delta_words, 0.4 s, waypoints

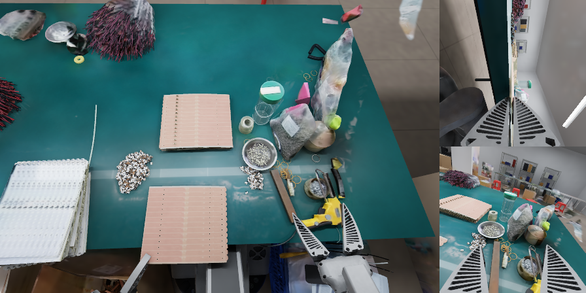R 283 551 29, -4 41 91, 95 -28 17, 119. L -220 723 -104, 48 0 88, 0 -100 0, 5. Camera 728, 2 93 37, 100 -2 0

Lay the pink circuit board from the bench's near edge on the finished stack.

L right 1 up 12 tipaway 0 close 5
